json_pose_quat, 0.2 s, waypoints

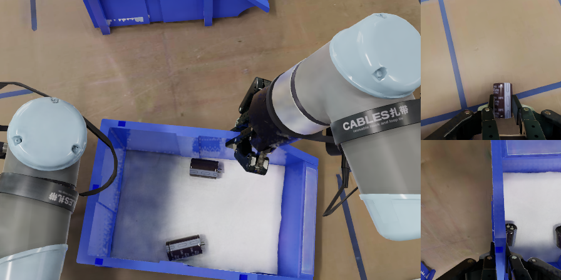R 361 -76 129, 11 36 -93, -96 30 0, 13. L 379 237 39, 12 36 -93, 97 -26 2, 27. Camera 163 -6 775, 30 -5 -95, -18 -98 0
{"right": {"position": [0.361, -0.076, 0.129], "rotation": [0.155, -0.582, 0.790, 0.114], "gripper": 0.013}, "left": {"position": [0.379, 0.237, 0.039], "rotation": [0.108, -0.778, -0.598, -0.158], "gripper": 0.027}}

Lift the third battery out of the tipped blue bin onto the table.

{"right": {"position": [0.360, -0.078, 0.125], "rotation": [0.161, -0.582, 0.789, 0.117], "gripper": 0.000}, "left": {"position": [0.378, 0.238, 0.031], "rotation": [0.110, -0.778, -0.598, -0.159], "gripper": 0.000}}
